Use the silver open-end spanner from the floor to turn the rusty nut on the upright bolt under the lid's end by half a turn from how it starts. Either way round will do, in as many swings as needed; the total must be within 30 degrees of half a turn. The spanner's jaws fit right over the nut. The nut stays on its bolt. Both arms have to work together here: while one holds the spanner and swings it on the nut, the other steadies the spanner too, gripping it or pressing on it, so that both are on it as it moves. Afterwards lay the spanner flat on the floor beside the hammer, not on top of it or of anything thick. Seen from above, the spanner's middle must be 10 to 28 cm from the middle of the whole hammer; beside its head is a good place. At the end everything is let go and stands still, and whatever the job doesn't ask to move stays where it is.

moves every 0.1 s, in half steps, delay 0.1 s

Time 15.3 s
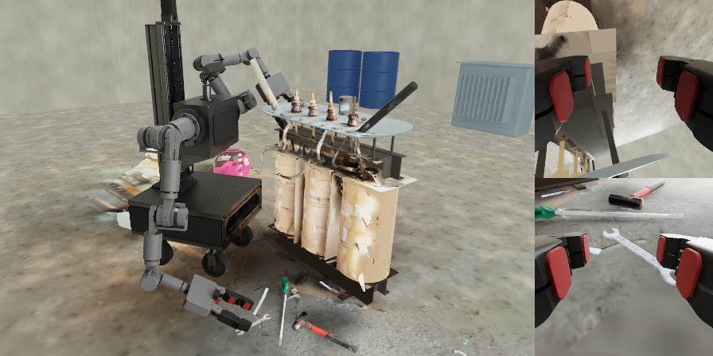C520 R478792613589546498495505400106e389674618 L536623821552584481575467557106e415540820

R489506523504506501500
R493502522
R492502520504504501500
R493502515e493502511
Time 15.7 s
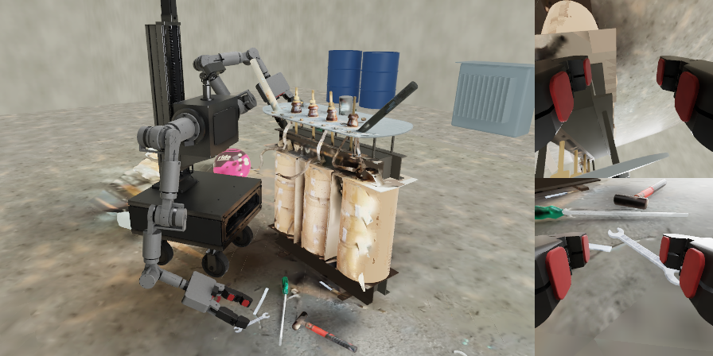C520 R476792617589545496493505400106e387675620 L536623821552584481575467557106e415540820

R495500517502504499500
R495502517
R495502517503504501500
R496500512
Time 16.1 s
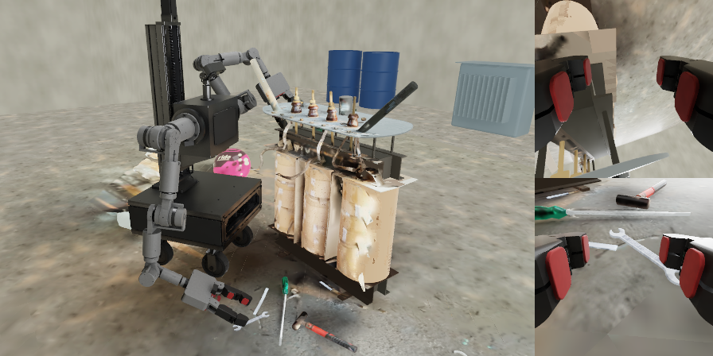C520 R475792620589545494491505401106e386675622 L536623821552584481575467557106e415540820

R497500510
R497500510502502499500
R496502508e495502510
R499502509
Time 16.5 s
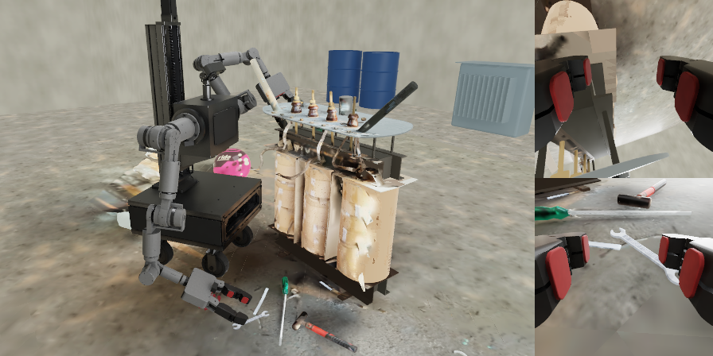C520 R475791622589545493489505401106e385675621 L536623821552584481575467557106e415540820

R499500509503502501500
R498500507
R498502505
R498502505
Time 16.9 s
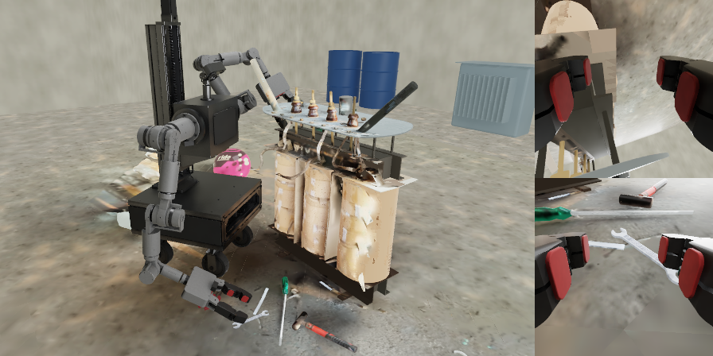C520 R475791624589545493489506401106e385675621 L536623821552584481575467557106e415540820

R498500507502502499500
R498500507e500504511
R500502506
R500502506
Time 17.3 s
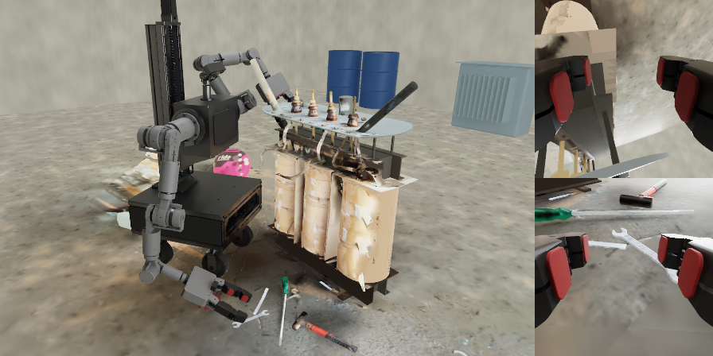C520 R475791625589545492488506401106e385675623 L536623821552584481575467557106e415540820

R498502507502502499500
R498500507
R499500509
R499502504
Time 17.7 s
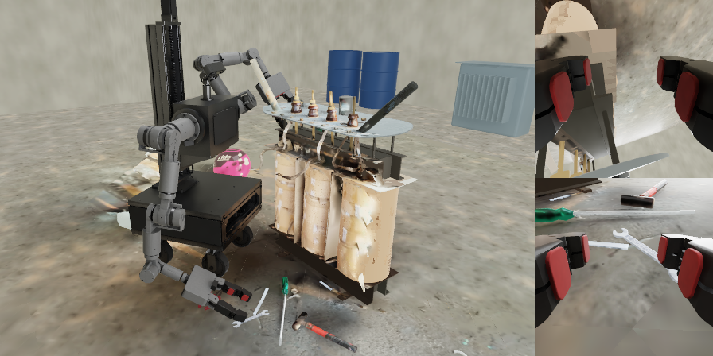C520 R475791626589544492488506401106e385676624 L536623821552584481575467557106e415540820

hold
hold
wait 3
R499500503
R500500500
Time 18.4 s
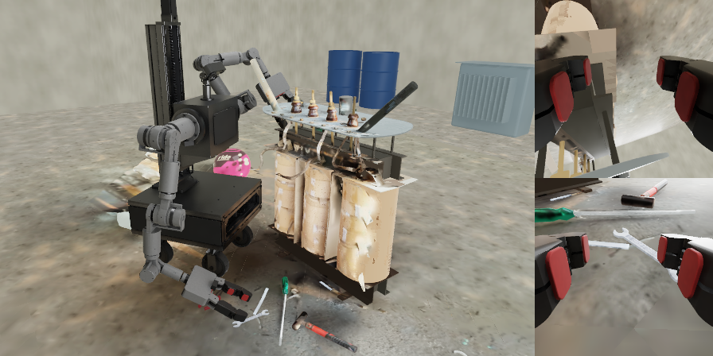C520 R475791626589544492488506401106e385676624 L536623821552584481575467557106e415540820

R500500500
hold
hold
hold
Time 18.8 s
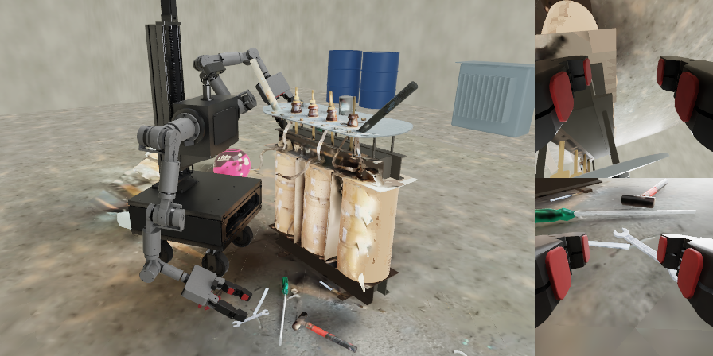C520 R475791626589544492487507401106e385675623 L536623821552584481575467557106e415540820

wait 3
R511488496498494501460
R523474492496490501460
R526482489494488500494
R525496487494490500478
R523502494494490500507
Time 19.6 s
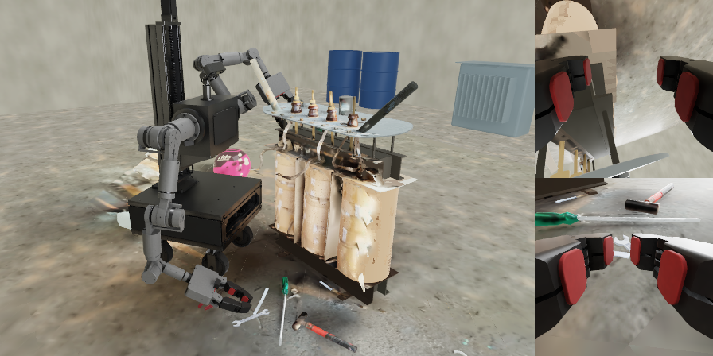C520 R478789625589545497494505400043e386672614 L536623821552584481575467557106e415540820

R520500497496490499500
R518500498496492501500
R516500498496492501506
R515500495496492499500
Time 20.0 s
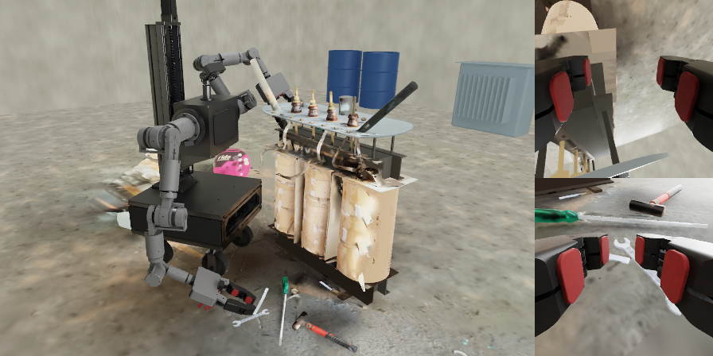C520 R482789625589546501500503400049e389672612 L536623821552584481575467557106e415540820

R514500497497494499500
R512500498498494501506
R511500500498494501500
R509500497
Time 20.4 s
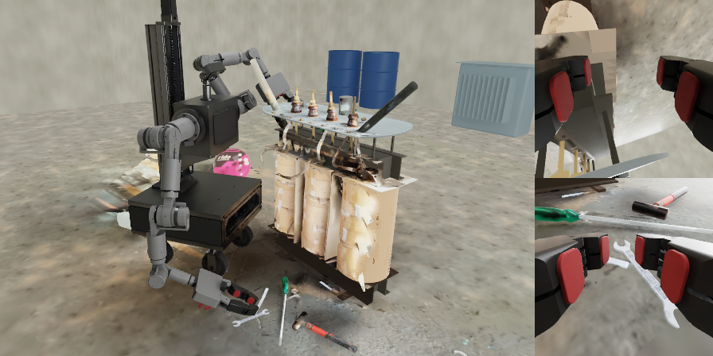C520 R485789625589546504504501400044e392671611 L536623821552584481575467557106e415540820

R508500499498496501505
R508500499498496501500
R508498499497496499500
R506498500497496499505
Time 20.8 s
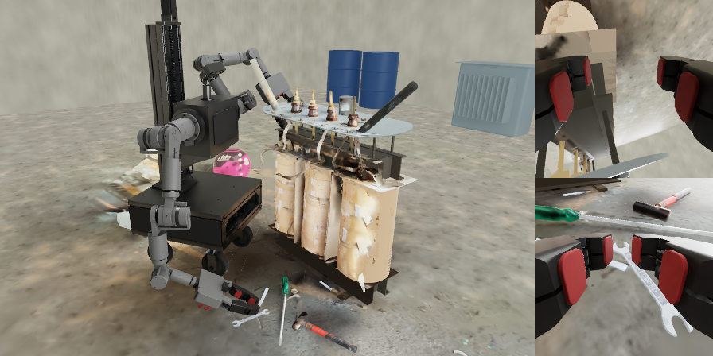C520 R487790624588546506507500400043e393671610 L536623821552584481575467557106e415540820

R506500500
R506500500498496501500
R504498501
R506498498
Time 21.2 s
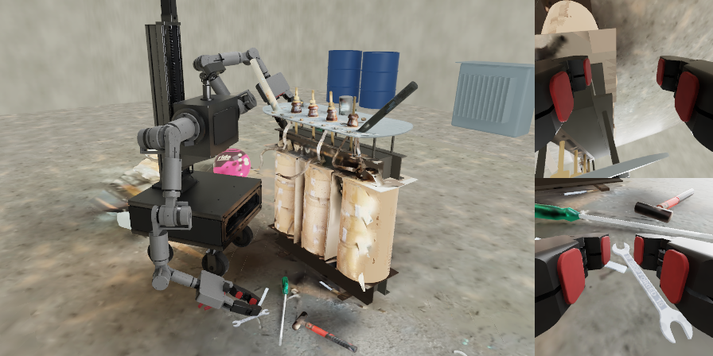C520 R488790624588547508509500400048e394670610 L536623821552584481575467557106e415540820

R506500500497498499500
R506500500497496499500
R504500501
R504498501498496501500
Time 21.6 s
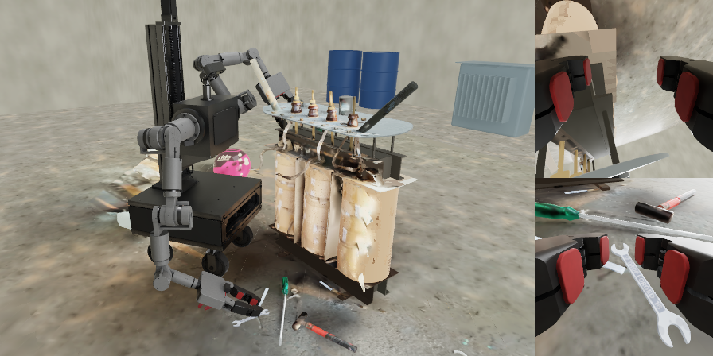C520 R489790623588547509510499401046e395670609 L536623821552584481575467557106e415540820

R506498500
R506500498498498501505
R504500501
R504498501
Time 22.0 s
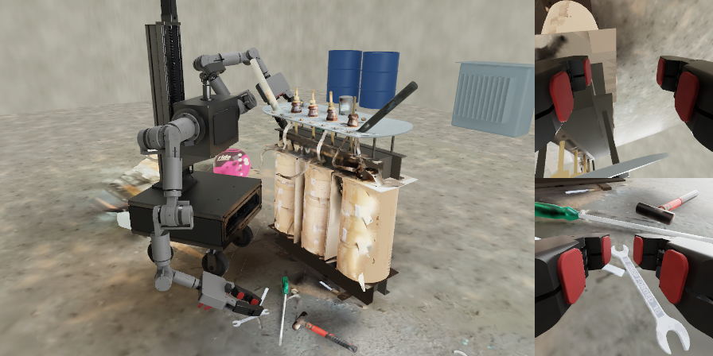C520 R490790623588547510512498401043e396670608 L536623821552584481575467557106e415540820

R502498499497498499507
hold
hold
R501498502500500500506
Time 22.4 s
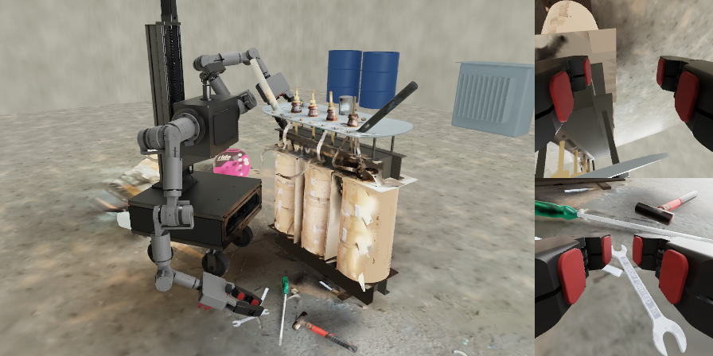C520 R490790623588547510512497401046e396670608 L536623821552584481575467557106e415540820

hold
hold
R500500500500498500507
hold
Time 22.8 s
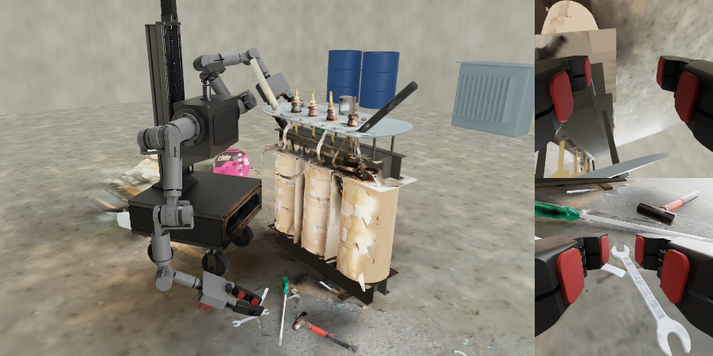C520 R490790624588547510513498401047e396670608 L536623821552584481575467557106e415540820

hold
R500500500500500500508
hold
hold
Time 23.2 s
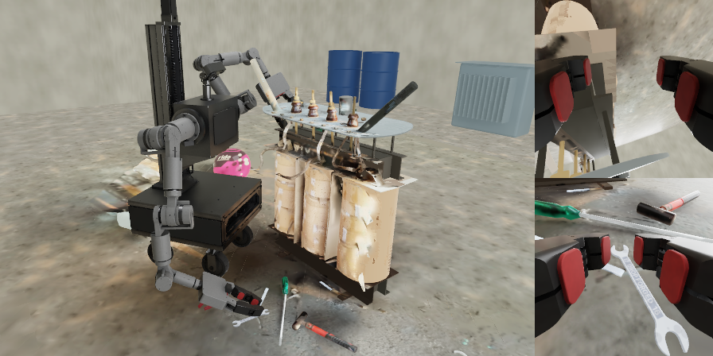C520 R490790624587547510513498401042e396670608 L536623821552584481575467557106e415540820

R500500500500500500509
hold
hold
R500500500500500500509
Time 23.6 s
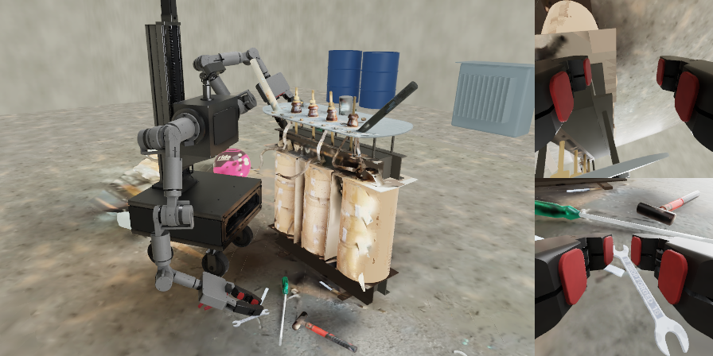C520 R490790624587547510513498401043e396670608 L536623821552584481575467557106e415540820

hold
hold
R502500499500500500507
hold
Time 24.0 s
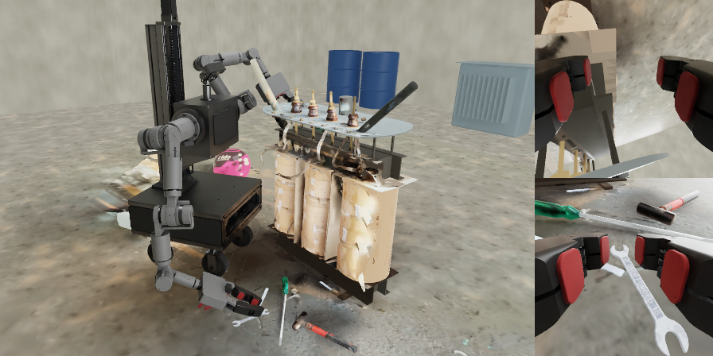C520 R490790623587547510513498401049e396670608 L536623821552584481575467557106e415540820

hold
R500500500500500500507
hold
hold
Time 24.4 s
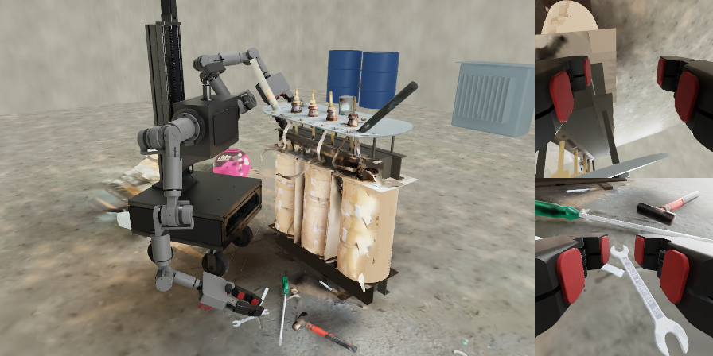C520 R490790623587547510513497401043e396670608 L536623821552584481575467557106e415540820

R500500500500500500506
hold
hold
R500500500500500500506
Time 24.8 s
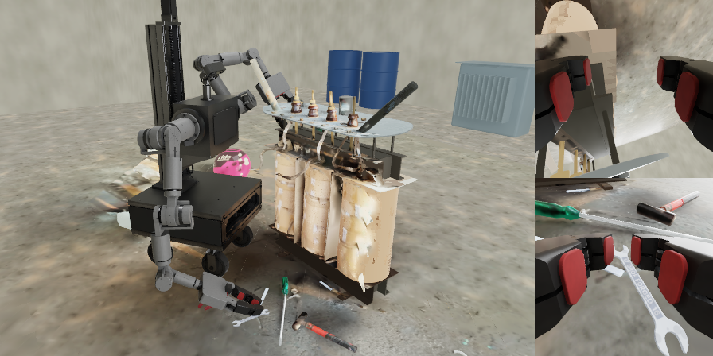C520 R490790623587547510513497401043e396670608 L536623821552584481575467557106e415540820

hold
hold
R500500500500500500505
hold
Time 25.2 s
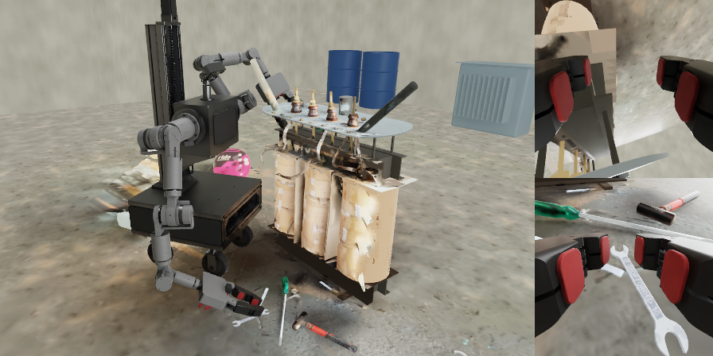C520 R490790623587547510513497401049e396670608 L536623821552584481575467557106e415540820

hold
hold
hold
hold
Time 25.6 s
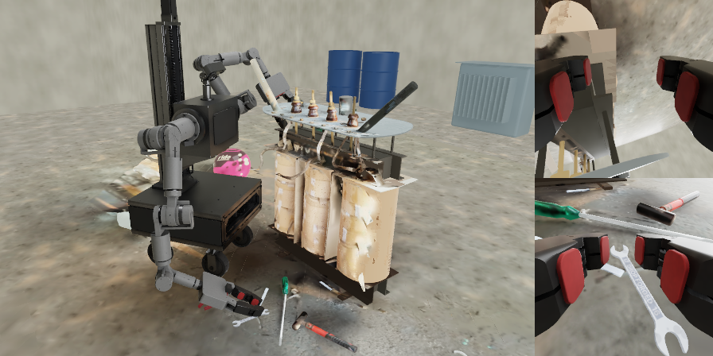C520 R490790623587547510513497401045e396670608 L536623821552584481575467557106e415540820

hold
hold
hold
hold
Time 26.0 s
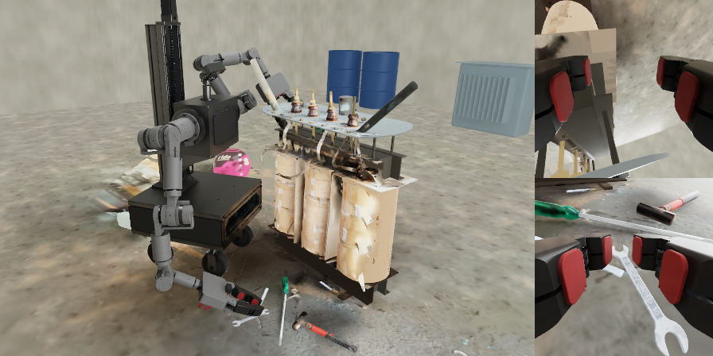C520 R490790623587547510513497401042e396670608 L536623821552584481575467557106e415540820

R500500500500500500505
hold
hold
R500500500500500500506
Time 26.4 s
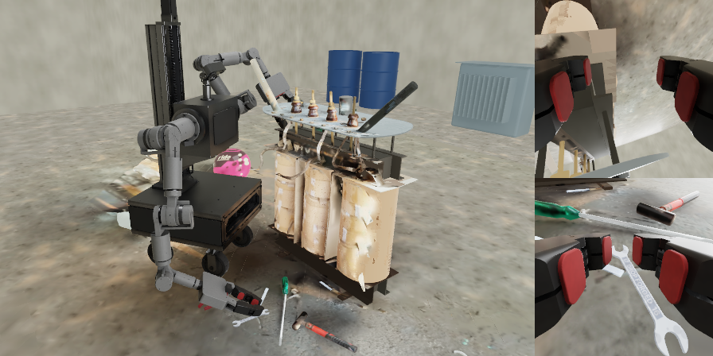C520 R490790623587547510513497401046e396670608 L536623821552584481575467557106e415540820

hold
hold
R500500500500500500508
hold
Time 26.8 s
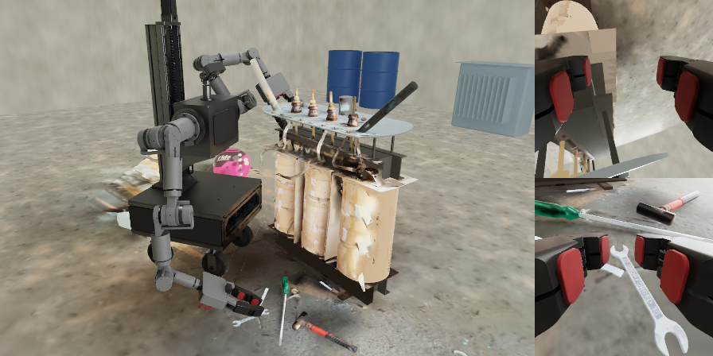C520 R490790623587547510513497401048e396670608 L536623821552584481575467557106e415540820

hold
R500500500500500500509
hold
hold
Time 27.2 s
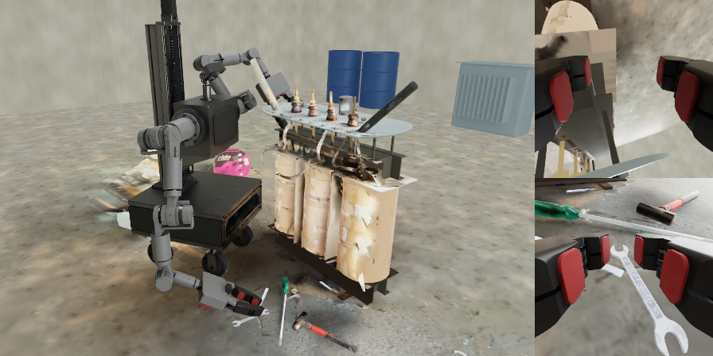C520 R490790623587547510513497401042e396670608 L536623821552584481575467557106e415540820

R500500500500500500509
hold
hold
R500500500500500500507
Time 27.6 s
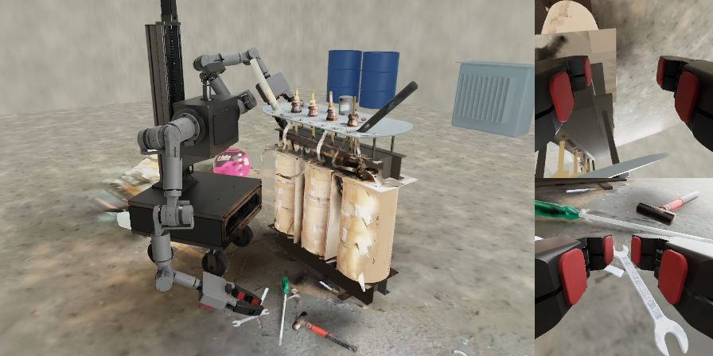C520 R490790623587547510513497401043e396670608 L536623821552584481575467557106e415540820

hold
hold
R500500500500500500507
hold
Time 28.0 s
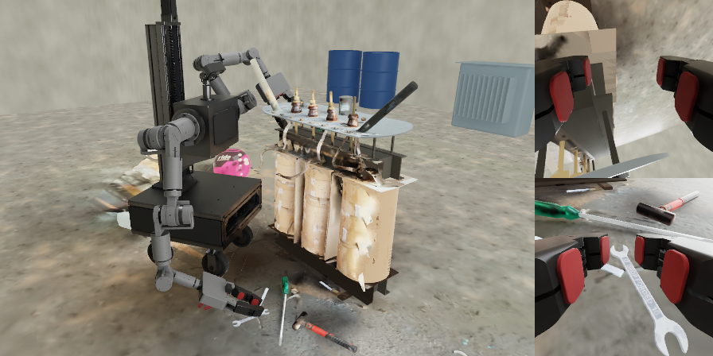C520 R490790623587547510513497401049e396670608 L536623821552584481575467557106e415540820

hold
R500500500500500500505
hold
hold
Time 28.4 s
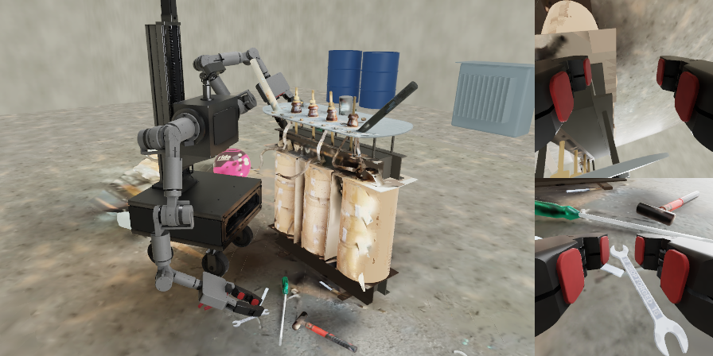C520 R490790623587547510513497401044e396670608 L536623821552584481575467557106e415540820

R500500500500500500505
hold
hold
hold
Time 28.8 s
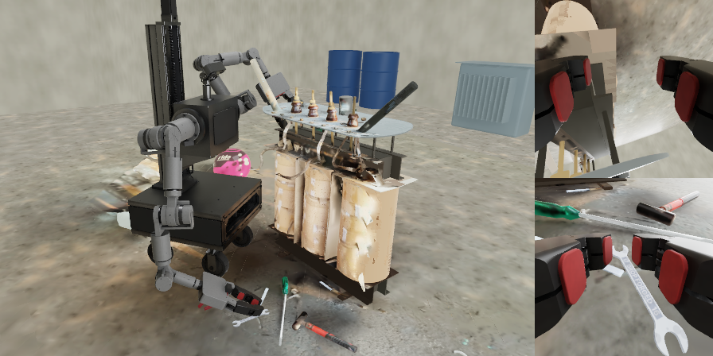C520 R490790623587547510513497401043e396670608 L536623821552584481575467557106e415540820

hold
hold
hold
hold
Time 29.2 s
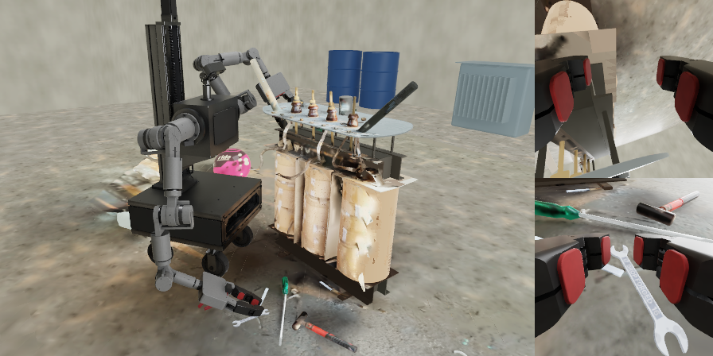C520 R490790623587547510513497401047e396670608 L536623821552584481575467557106e415540820

R504502501
R506502500
R507502502500500500505
R507504502
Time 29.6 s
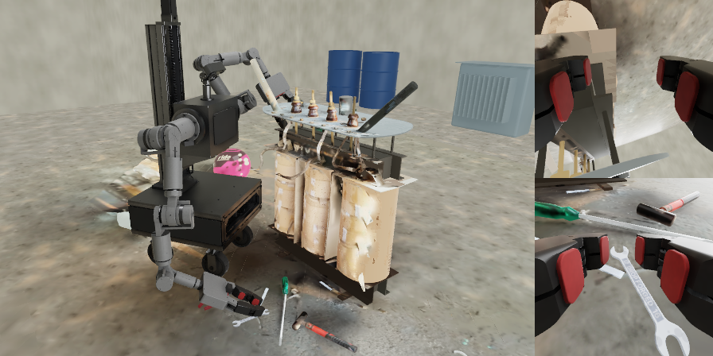C520 R491790624588547510513498401047e396670609 L536623821552584481575467557106e415540820

R507504502
R507502502500500500506
R505502502
R504502501
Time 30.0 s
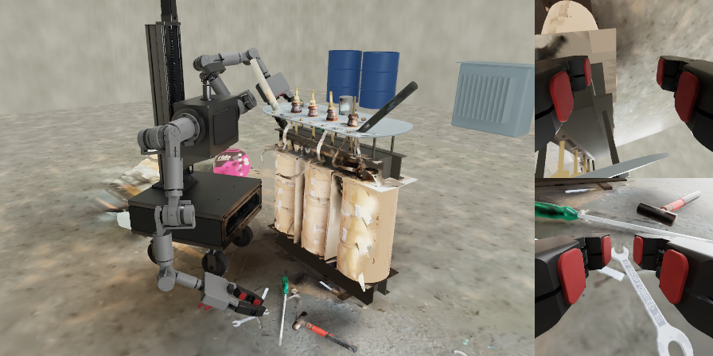C520 R492791624588547510513498401042e397670610 L536623821552584481575467557106e415540820

R504502501500500500508
R504502501
R505502502
R503502501500500500508
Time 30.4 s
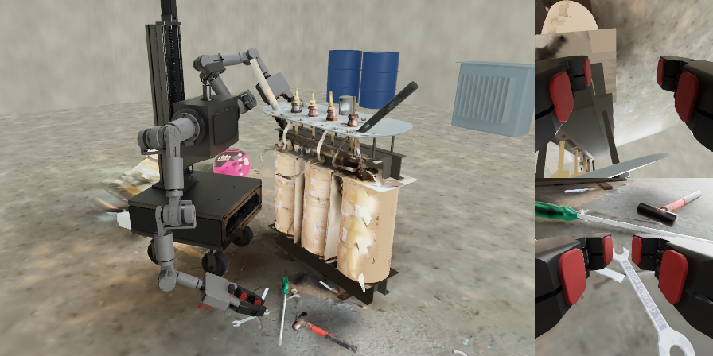C520 R493791624588547510513497401044e398671611 L536623821552584481575467557106e415540820

R500504500
R500504500
R501504502500500500509
R501506502
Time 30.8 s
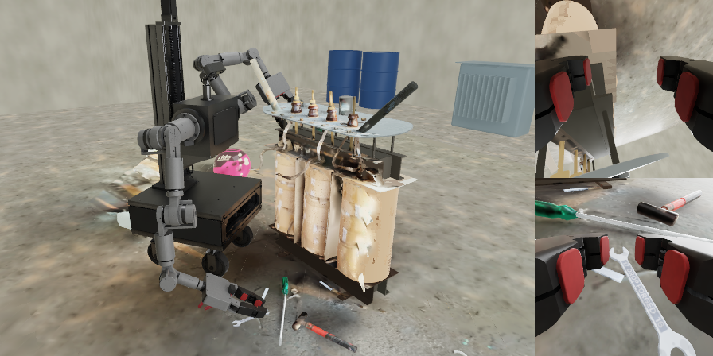C520 R494792624588547510513497401049e398671612 L536623821552584481575467557106e415540820

R500506500
R499504503500500500507
hold
hold
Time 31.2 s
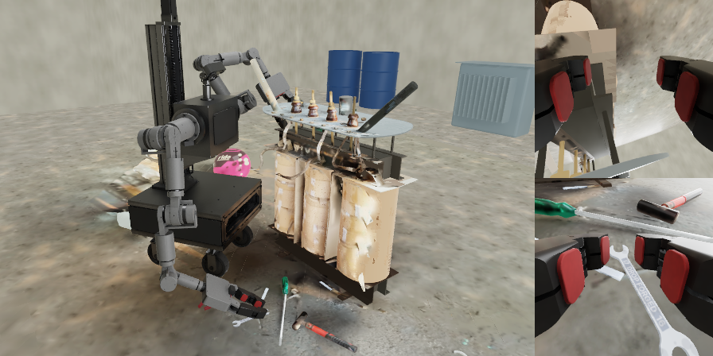C520 R493793624587547510513497401043e398672614 L536623821552584481575467557106e415540820

R500500500500500500506
hold
hold
R500500500500500500506
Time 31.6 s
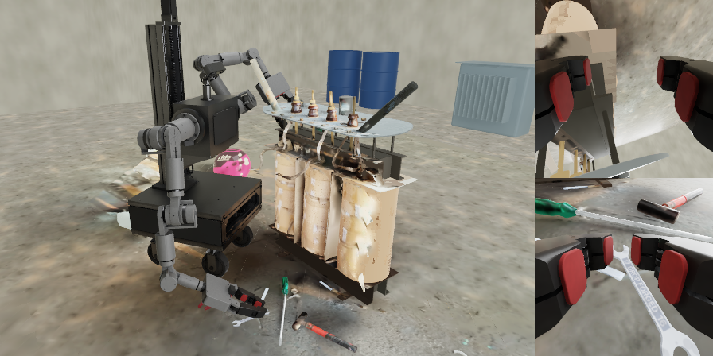C520 R493793624587547510513497401043e398672614 L536623821552584481575467557106e415540820

hold
hold
R502500499500500500505
hold
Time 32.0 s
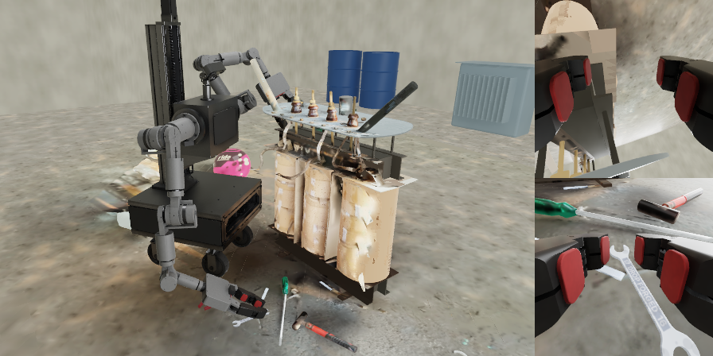C520 R493793624587547510513497401048e398672614 L536623821552584481575467557106e415540820

hold
R500500500500500500505
R502500493
R503500486
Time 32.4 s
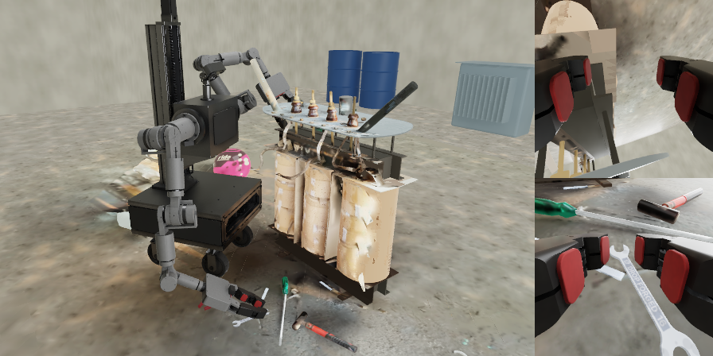C520 R493793624587548510513497401044e398672614 L536623821552584481575467557106e415540820

R508500480500506500500
R513500476501514497500
R510502481501512497500
R508502482500512500500e498504513
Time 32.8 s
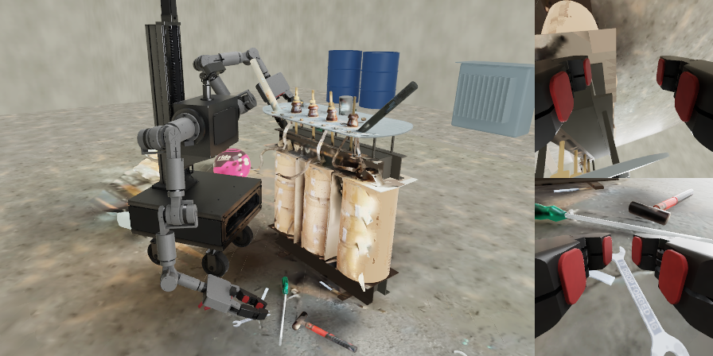C520 R496793620588546506507498400043e399673617 L536623821552584481575467557106e415540820

R511500477499516498500e499502509
R507504478499514498500e499508526
R506504483500512500500
R507502478500514500505
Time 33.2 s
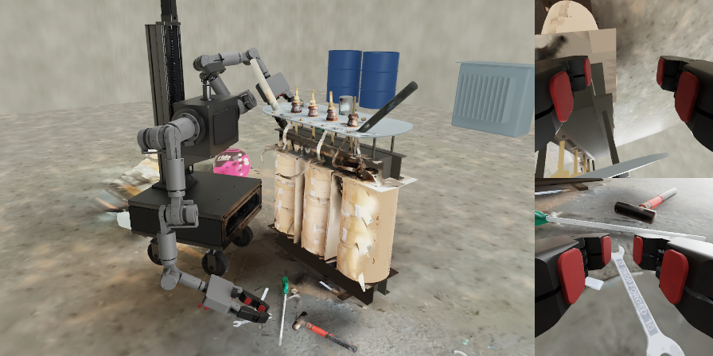C520 R497793616589546497498497400046e398675621 L536623821552584481575467557106e415540820

R504500477500512500500
R506498476499514498500
R506500475499516498508e503506520
R506500481500512500500
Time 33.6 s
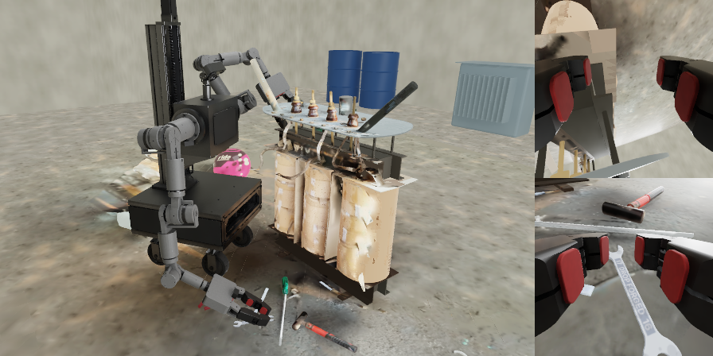C520 R499793611589545488487498401047e398675623 L536623821552584481575467557106e415540820

R505500479500512500500
R502500471500514500507e505504519
R503500478499512498500
R500500477500514500500e503504520
